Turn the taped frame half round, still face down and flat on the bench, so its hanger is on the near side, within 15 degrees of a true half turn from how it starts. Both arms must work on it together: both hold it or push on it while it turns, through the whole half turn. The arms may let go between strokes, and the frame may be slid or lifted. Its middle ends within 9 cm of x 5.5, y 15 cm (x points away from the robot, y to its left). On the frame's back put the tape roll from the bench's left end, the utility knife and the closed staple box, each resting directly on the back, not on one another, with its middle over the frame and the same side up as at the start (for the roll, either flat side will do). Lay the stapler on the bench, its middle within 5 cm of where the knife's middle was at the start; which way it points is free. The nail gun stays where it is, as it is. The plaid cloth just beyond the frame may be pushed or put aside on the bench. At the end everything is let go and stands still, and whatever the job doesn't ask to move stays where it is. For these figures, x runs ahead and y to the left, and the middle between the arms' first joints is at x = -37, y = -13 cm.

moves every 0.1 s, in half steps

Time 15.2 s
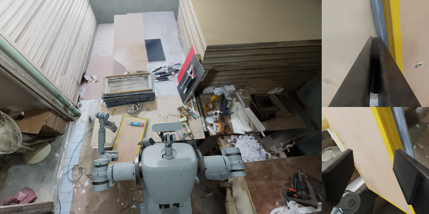C559 R456817341427566517551569449051e572804275 L391824378514599494590485460000e385797312

hold
R500520504 L504520502
R499540508 L508542505
R497542508500500498500e528516534 L510540501
R493534508e527516544 L514532497
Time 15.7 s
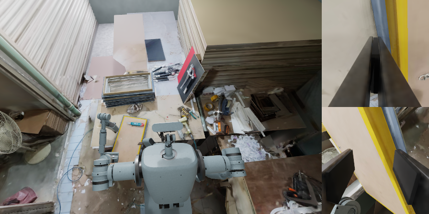C559 R455824343427566517551569449051e576806279 L392831378514599494591485460000e386799310

R489520507 L514518497
R488510503 L514510497
R486504503e506504533 L514504499
R486502503e509506543 L516504497
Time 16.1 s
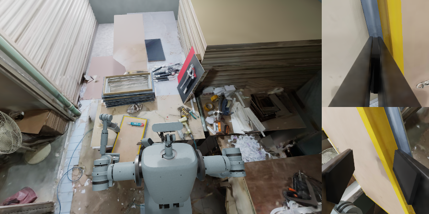C559 R453826343427566517551569449051e577807284 L395833378514599494590485460000e388800309

R494502502 L510502499
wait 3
R500500500
R500498500 L500498500
R500498502 L504498504
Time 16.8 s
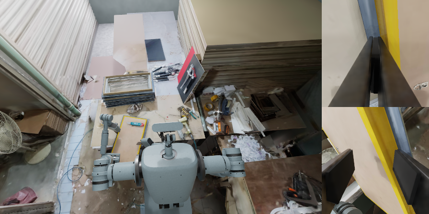C559 R452826344427566517551569449051e578807287 L395833378513599494591485461000e389800309

R498498504502500498500e513506535 L507498509
R498498506e517506543 L511498517502502500500
R501500510504500500500 L514498523
R501500508 L516498523502502498500
